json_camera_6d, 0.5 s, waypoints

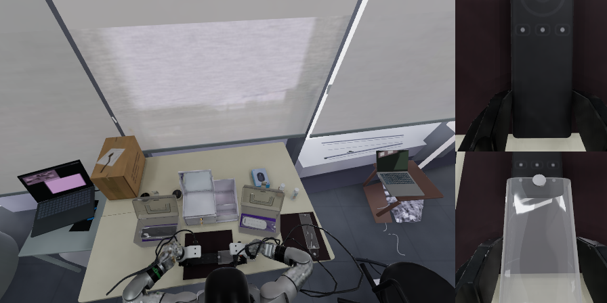R 15 494 963, -72 49 49, -7 -75 65, 56. L -166 500 947, 36 59 72, 8 75 -66, 45. Camera 1071, 0 -65 -76
{"right": {"position": [0.015, 0.494, 0.963], "rotation": [-0.686, -0.438, -0.580, -0.071, -0.754, 0.653], "gripper": 0.056}, "left": {"position": [-0.166, 0.500, 0.947], "rotation": [0.929, -0.295, -0.225, 0.078, 0.748, -0.659], "gripper": 0.045}}

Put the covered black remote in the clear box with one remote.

{"right": {"position": [0.014, 0.494, 0.963], "rotation": [-0.685, -0.436, -0.584, -0.073, -0.756, 0.651], "gripper": 0.039}, "left": {"position": [-0.112, 0.501, 0.953], "rotation": [0.912, -0.321, -0.255, 0.079, 0.750, -0.657], "gripper": 0.028}}
